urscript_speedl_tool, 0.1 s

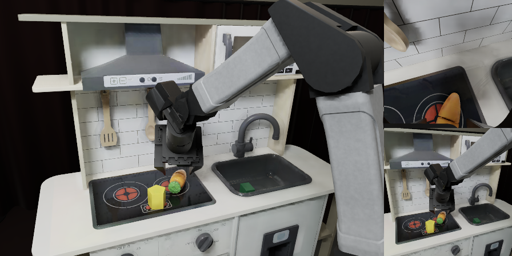R -23 363 621, -6 70 71, 100 1 9, 59. Camera 412, 1 37 93, 100 -3 0

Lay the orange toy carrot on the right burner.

speedl(in_tool([-0.009, -0.003, 0.027, -0.13, -0.07, 0.15]), a=5)
rq_move(53)
